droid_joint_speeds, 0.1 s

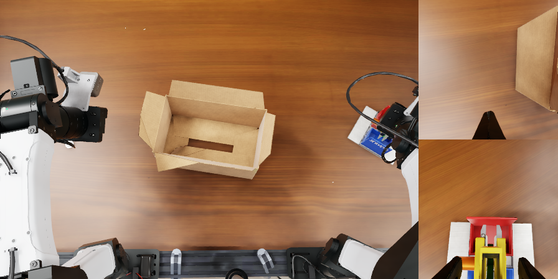R joints -26 80 46 -16 5 6, 321 -423 117, 53 -36 -77, -57 -82 0, 44. L joints 12 78 73 -69 17 17, 284 259 202, 31 -25 -92, -17 -97 20, 0. Camera 29 37 896, 30 -1 -95, -1 -100 0

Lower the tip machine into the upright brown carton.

[0.00, 0.00, 0.00, 0.00, 0.00, 0.00, 1.00, 0.00, 0.00, 0.00, 0.00, 0.00, 0.00, 1.00]
